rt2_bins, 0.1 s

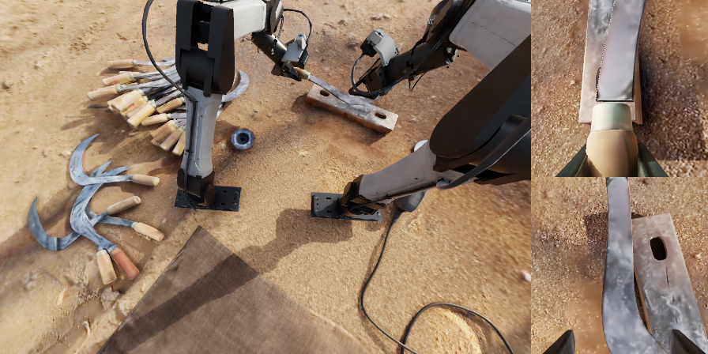R 337 -222 193, 34 48 -81, 81 -59 -1, 55. L 445 -60 126, -8 -76 -65, -86 39 -35, 27. Camera -82 6 601, 28 6 -96, 7 -100 -4

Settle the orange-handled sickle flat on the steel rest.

0 128 128 128 128 128 128 112 128 128 128 128 127 128 255
